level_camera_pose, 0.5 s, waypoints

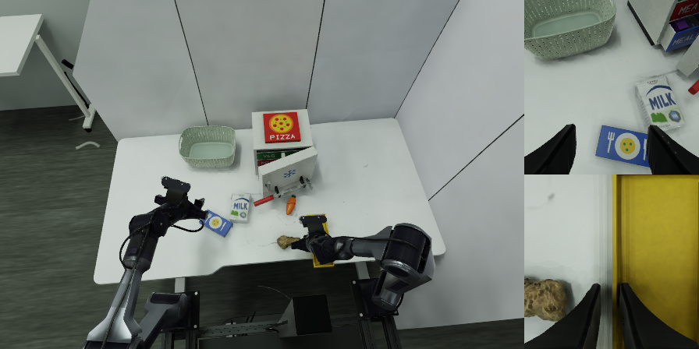R 146 1022 298, -4 92 38, 100 1 8, 14. L -220 812 363, 22 75 62, 94 0 -34, 51. Camera 1038, -2 88 48, 100 2 0
R537756325496592538600501508014 L445703341522575562594500466051

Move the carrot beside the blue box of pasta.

R527742338504588548600500491055 L445703341522575562594500466050
